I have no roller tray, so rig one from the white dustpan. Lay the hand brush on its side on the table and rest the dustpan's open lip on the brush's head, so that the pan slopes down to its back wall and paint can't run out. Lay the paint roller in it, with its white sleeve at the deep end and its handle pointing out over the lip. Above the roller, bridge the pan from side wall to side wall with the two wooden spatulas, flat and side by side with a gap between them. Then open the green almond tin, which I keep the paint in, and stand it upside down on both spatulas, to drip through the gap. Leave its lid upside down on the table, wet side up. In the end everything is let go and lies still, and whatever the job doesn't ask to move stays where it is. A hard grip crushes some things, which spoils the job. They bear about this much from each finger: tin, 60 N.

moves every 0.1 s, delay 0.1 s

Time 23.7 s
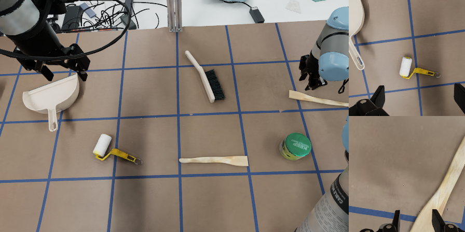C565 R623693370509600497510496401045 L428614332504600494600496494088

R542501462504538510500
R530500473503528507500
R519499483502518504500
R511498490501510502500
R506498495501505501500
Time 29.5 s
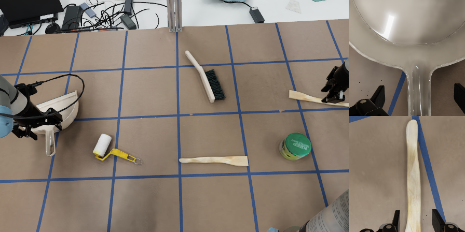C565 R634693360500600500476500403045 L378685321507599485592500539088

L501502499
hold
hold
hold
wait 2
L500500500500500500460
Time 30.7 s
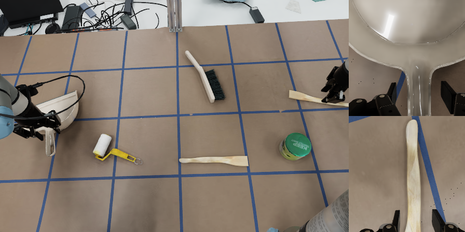C565 R634693360500600500476500403045 L378686320507598484592500539047

L499499501500500500460
L499499501500500500460
L499495501500500500463
L500492500500500500471
L500488500500500500471
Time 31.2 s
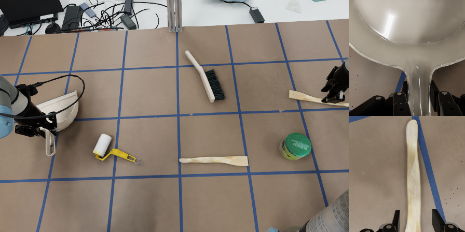C565 R634693360500600500476500403045 L378685320507598484592500539030

L500485500500500500471
L500483500
L500482500
L500486500
L500490500
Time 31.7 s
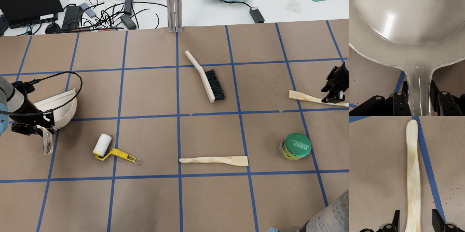C565 R634693360500600500476500403045 L378680321507598484592500539030

L500495500
L500497500
hold
hold
hold
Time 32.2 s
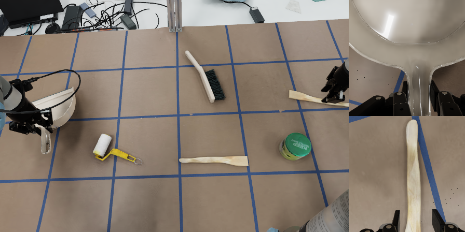C565 R634693360500600500476500403045 L378679321507598484592500539030

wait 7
L503501503500503500490
L512501513501510500490
L527500528503520499490
L545499547505533498490
L567498563507545496490
L591499575509556495490
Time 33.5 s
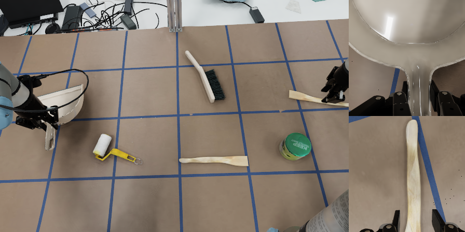C565 R634693360500600500476500403045 L385679328505599485598498521030

L614499581510565494490
L594500563509552495490
L610500561509557495490
L624501557510560495490
L602501544508548496490
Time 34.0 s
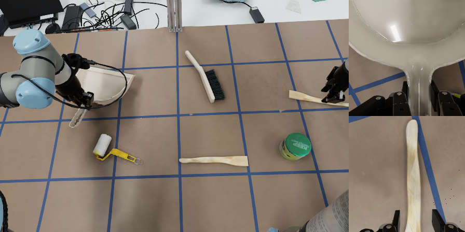C565 R634693360500600500476500403045 L415679349504600492592493462030

L618502541508553496490
L627503534509555496490
L603502525507543497490
L610502520507545497490
L607502514507542497490
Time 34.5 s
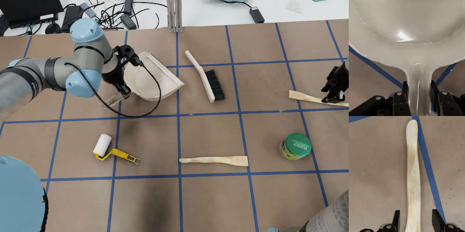C565 R634693360500600500476500403045 L450680360505600498560496420030

L601502509507540497490
L583502505505532497490
L558501503504522498490
L535500501502513499490
L519500501501507499490
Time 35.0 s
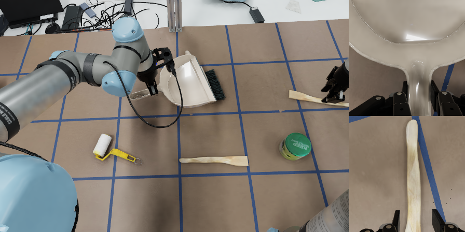C565 R634693360500600500476500403045 L474681362507600501530499405030

L509499501501503500490
L505499501
L503499501
hold
hold
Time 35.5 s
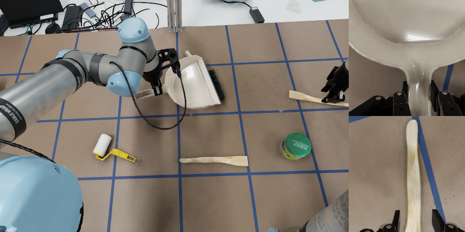C565 R634693360500600500476500403045 L477681363508600502527500404030

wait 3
L499508499
L499522499
L499529498
L499527498
L499519498
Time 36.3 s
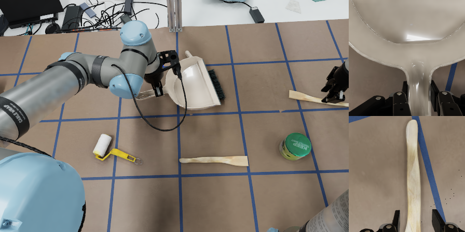C565 R634693360500600500476500403045 L477685363507600502527500404030

L499511498
L499506499
L499504499
L499502499
hold
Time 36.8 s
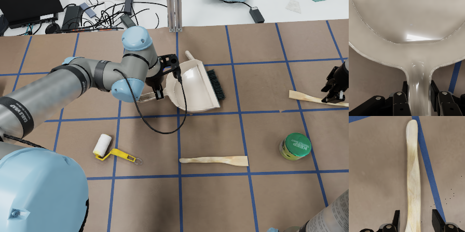C565 R634693360500600500476500403045 L477688362507600502527500404030

hold
hold
L500500500500500500516
L500500500500500500516
L501495500500500500516
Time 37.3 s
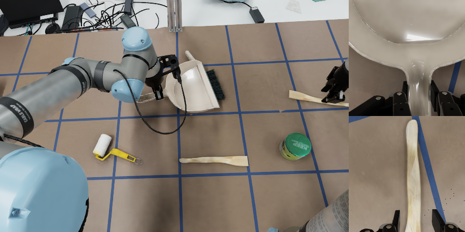C565 R634693360500600500476500403045 L477688362507600502527500404030

L501490500500500500516
L501485500500500500513
L501480501
L501478501
L501478501
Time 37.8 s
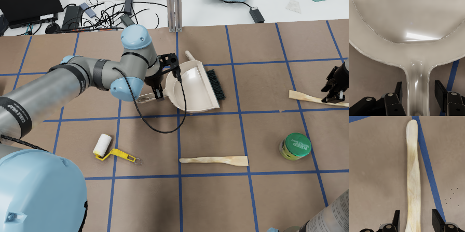C565 R634693360500600500476500403045 L476686362507600502527500404046

L501478501
L501478501
L501477500
L501477500
L501482500
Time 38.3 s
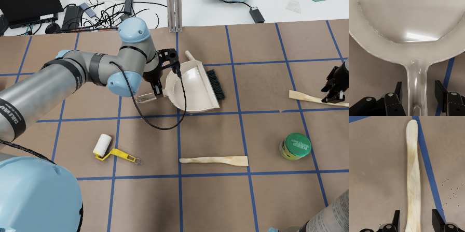C565 R634693360500600500476500403045 L476680362507600502527500404046

L501487501
L501491501
L501494501
L501496501
L501496500
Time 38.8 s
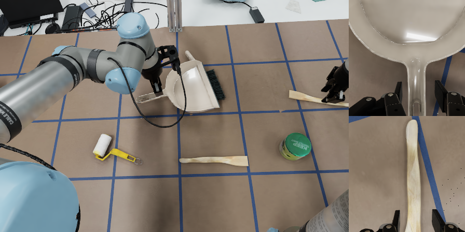C565 R634693360500600500476500403045 L476677362507600502527500404046

L501497500
L501498500
hold
hold
hold
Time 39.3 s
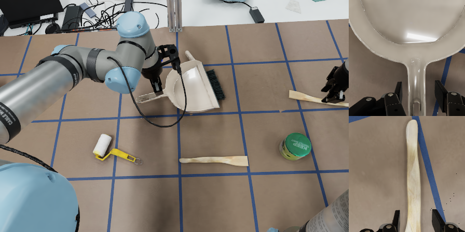C565 R634693360500600500476500403045 L477676362507600502527500404046

hold
L497501497500501500500
L488502489500505501500
L475505476501510502500
L460508461502517504500
L447511444502523506500
L437514429502528508500
L431517415502531509500
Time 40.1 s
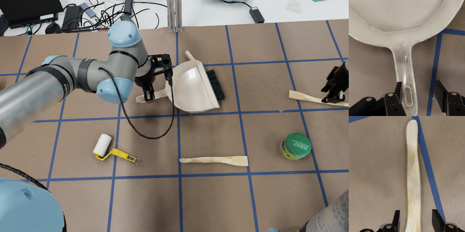C565 R634693360500600500476500403045 L465678349503600503509503400046

L429520405501534509500
L431522399500534509500
L436523399499533509500
L444522405499530508500
L455520417499526507500
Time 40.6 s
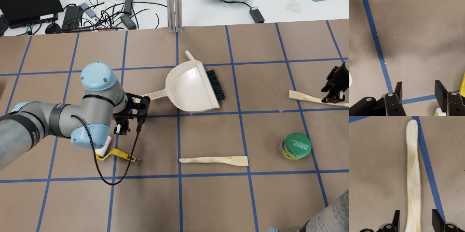C565 R634693360500600500476500403045 L447684323496600503477502403046

L467516436499519505500
L479511458499513503500
L487507475499507502500
L493504487499504501500
L496502494
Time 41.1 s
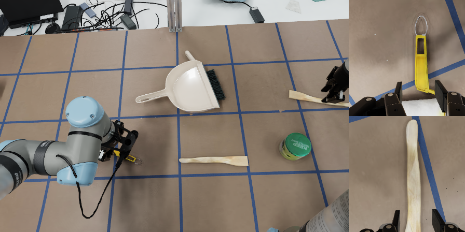C565 R634693360500600500476500403045 L439687308492600503462500408046

L498501497
L499501498
hold
hold
hold
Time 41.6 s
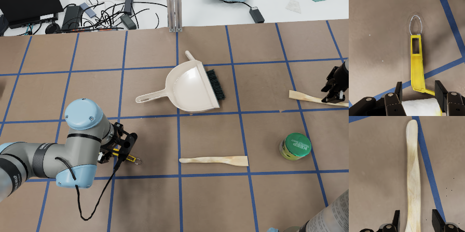C565 R634693360500600500476500403045 L439688307492600503461500408046

L500513501
L499536500
L499548500
L499542499
L500530499
L500517499
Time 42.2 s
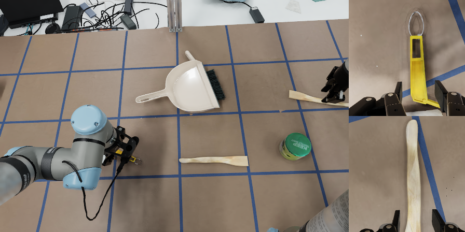C565 R634693360500600500476500403045 L438698307492600503461500408046

L500509500
L500504500
L500502500
hold
hold
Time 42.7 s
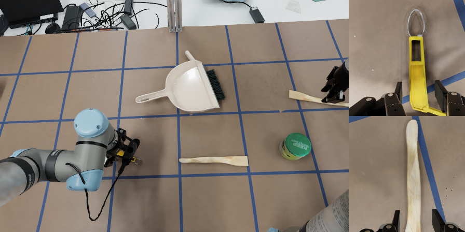C565 R634693360500600500476500403045 L438700307492600503461500408046

hold
hold
L500500501500499500460
L500500501500499500460
L500500500500499500460
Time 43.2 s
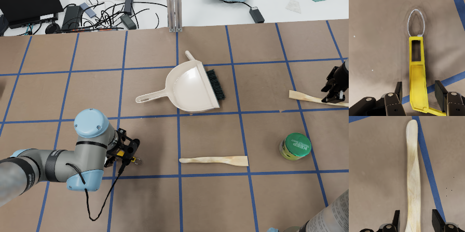C565 R634693360500600500476500403045 L438700307492600503461500408046

L500499501
L500494500500500500468
L500489500500500500478
L500484500500500500478
L500480501500500500478
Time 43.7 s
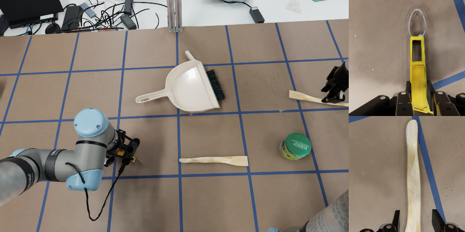C565 R634693360500600500476500403045 L438698307492600503462499408022

L500478500
L501478500
L501477500
L501477500
L501482500
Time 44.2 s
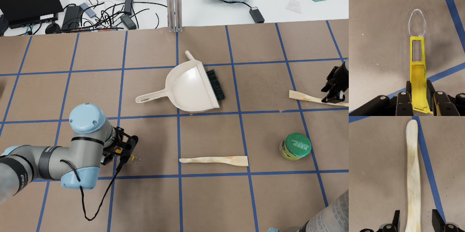C565 R634693360500600500476500403045 L438692307492600502462499407022

L500488500
L500493500
L500496500
L500498500
hold
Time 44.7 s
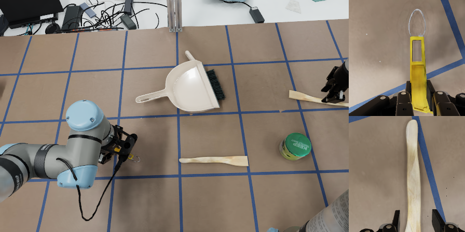C565 R634693360500600500476500403045 L438689307492600503462499408022

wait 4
L503499504501499500490
L509495516501497499490
L520489534502494497490
L534483555502490496490
L549476573502486494490
L565471589502482492490
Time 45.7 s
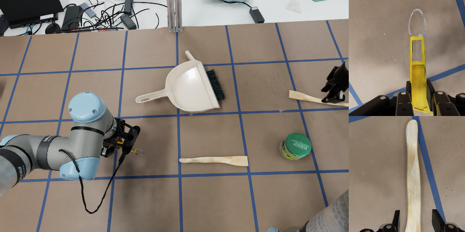C565 R634693360500600500476500403045 L445685319495600504469503405022

L580466599502479491490
L566474578501483492490
L577472579501482492490
L586471578500480491490
L600468580499478490490
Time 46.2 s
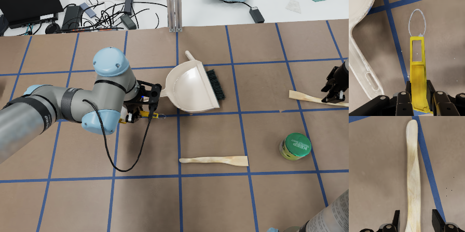C565 R634693360500600500476500403045 L467676345502600506489506401022

L582475562499482492490
L587475558498482491490
L589476551498482491490
L593476547497482491490
L591478541497483491490
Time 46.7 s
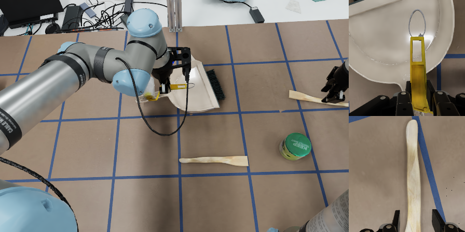C565 R634693360500600500476500403045 L491668362510599506507505400022

L580481532497485493490
L561487522497489494490
L540492513498493496490
L524497506498496498490
L512499503
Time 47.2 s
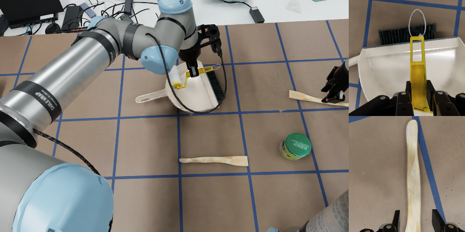C565 R634693360500600500476500403045 L511663370516599505519502402022

L506501501
L503502500
L502502500
L501502499
hold
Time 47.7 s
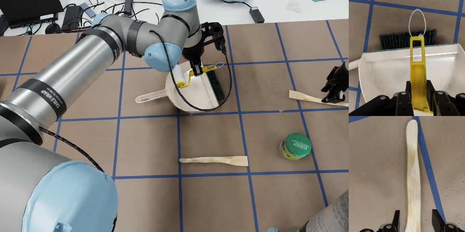C565 R634693360500600500476500403045 L512663371516599505520501402022

hold
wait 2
L500519501
L501559502
L501597501
L500606499
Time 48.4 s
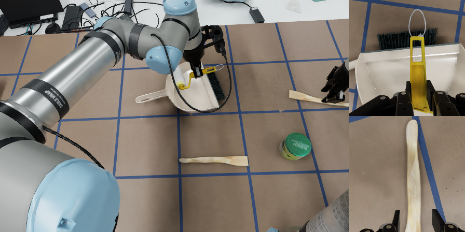C565 R634693360500600500476500403045 L512674371516599504520501402022

L499585498
L498557498
L498531499
L499515500
L499506501
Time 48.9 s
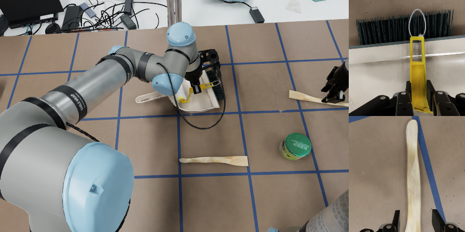C565 R634693360500600500476500403045 L512692370516599504520501402022

hold
L500496501
L499495500
L499495500
L499495500
L500495500
L500495500
L500495500
L500495500
L500495500500500500524
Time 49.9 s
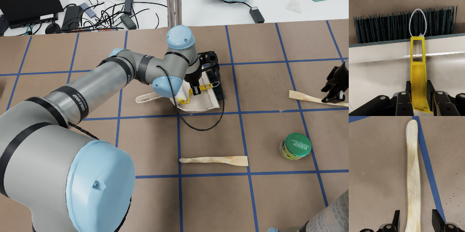C565 R634693360500600500476500403045 L512693370516599505520502402022

L500495500500500500524
L500490500500500500524
L500485500500500500524
L500479500500500500517
L500474500
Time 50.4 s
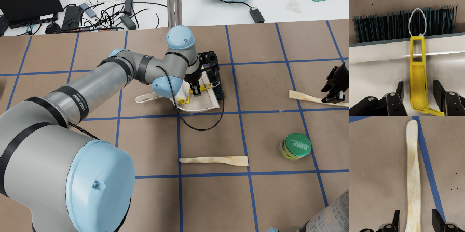C565 R634693360500600500476500403045 L512693370516599504520501402046

L501470501
L501469501
L501469501
L501468501
L501468501
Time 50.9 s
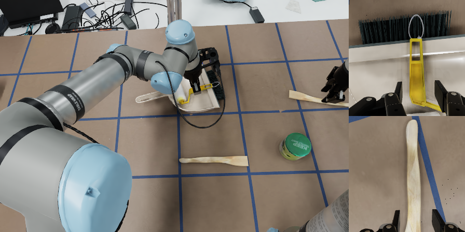C565 R634693360500600500476500403045 L512687370516599504520501402045

L501468501
L501468501
L501468501
L501474500
L501479500
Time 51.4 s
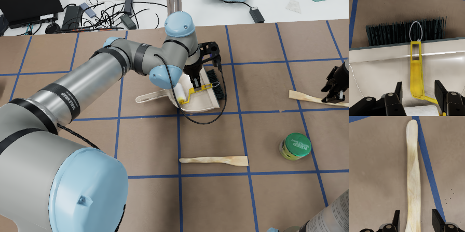C565 R634693360500600500476500403045 L512681370516599504520501402045

L501484500
L501487500
L501488500
L501490500
L501492500
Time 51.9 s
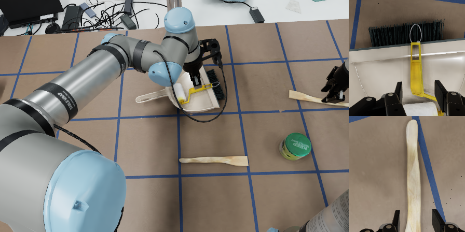C565 R634693360500600500476500403045 L512678370516599505520501402045

L501496500
hold
hold
hold
L500502500
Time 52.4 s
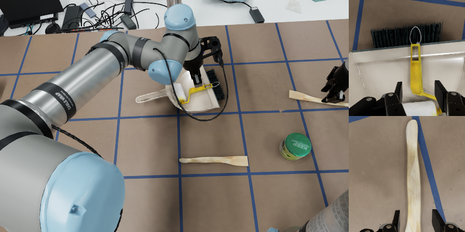C565 R634693360500600500476500403045 L512676370516599505520502402045

L500502500
L500502500
L500502500
L499502500
L499502500
L499502499
hold
L507500479500502502500
L520499432499506505500
L528498385499510508500
L525496395499509507500
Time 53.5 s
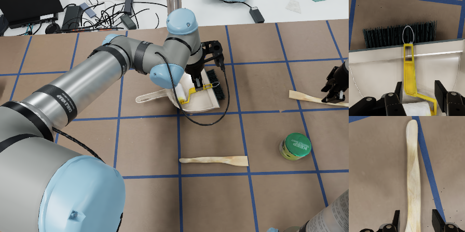C565 R634693360500600500476500403045 L516677357513599503516501401045

L520497397499509506500
L512498430500506504500
L507498455500504503500
L504497476
L502497488
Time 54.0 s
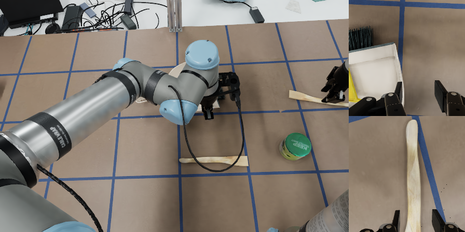C565 R634693360500600500476500403045 L520678337508600502510501400045

L501497495
L501497498
L500497499
L500498500
hold
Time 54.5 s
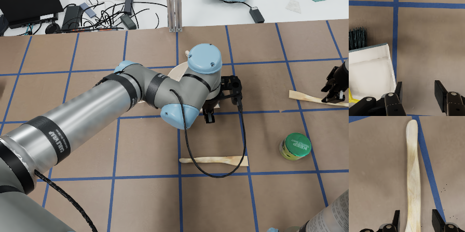C565 R634693360500600500476500403045 L520677336508600502509501400045

hold
hold
L507510480499501501500
L520532432499505504500
L528552385498509508500
L525547395499509507500
